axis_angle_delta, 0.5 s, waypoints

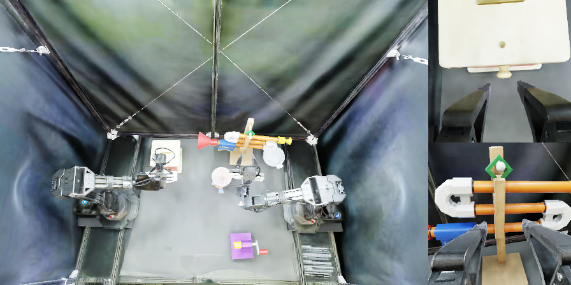R 194 -156 269, 99 -12 0, -12 -99 -1, 40. L 167 245 94, 56 4 -83, 3 -100 -2, 33. Camera -228 11 1225, 45 -1 -89, 2 -100 3

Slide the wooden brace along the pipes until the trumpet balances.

right position: 0.0 0.0 0.0; rotation: 0.94 0.07 -0.33 0.1; gripper: 4.0
left position: -0.9 -0.1 0.5; rotation: -0.99 -0.07 0.07 0.7; gripper: 3.3
